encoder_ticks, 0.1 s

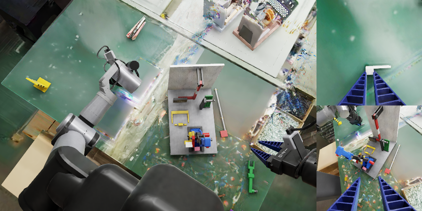R joints -86 -92 88 -96 25 -57 24, 377 -192 305, 8 77 -63, 91 -32 -28, 40. L joints -24 27 -1 -79 1 82 23, 420 440 20, 24 44 -86, 87 -49 -1, 15. Camera 118 25 1130, 24 15 -96, 53 -85 0
1075,997,3051,955,2331,1397,2320,40,1774,2360,2032,1150,2062,2976,2308,15

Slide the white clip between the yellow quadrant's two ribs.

1075,997,3051,955,2331,1397,2320,40,1774,2359,2032,1150,2063,2976,2308,0
